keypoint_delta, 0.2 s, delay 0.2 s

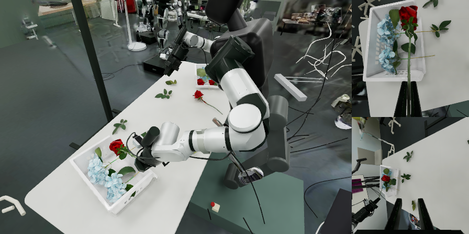R -55 535 1025, -53 77 -35, 43 60 68, 31. L -136 663 455, -42 87 25, 70 14 70, 4. Camera 880, 0 66 75, 100 1 0

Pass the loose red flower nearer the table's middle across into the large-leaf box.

R500500500498497497502503503 L502494473498505486504505492
